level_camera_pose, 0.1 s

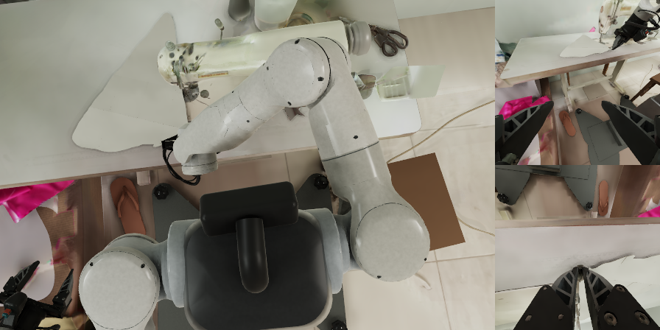R -154 1053 299, -19 92 35, -98 -14 -17, 9. L -460 990 -51, 20 58 79, 97 -1 -24, 82. Camera 1075, 0 98 20, 100 0 0
R461763325481592535402486483009 L385747237520558579597499476082

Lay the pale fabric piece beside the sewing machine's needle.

R462763325481592535402486484000
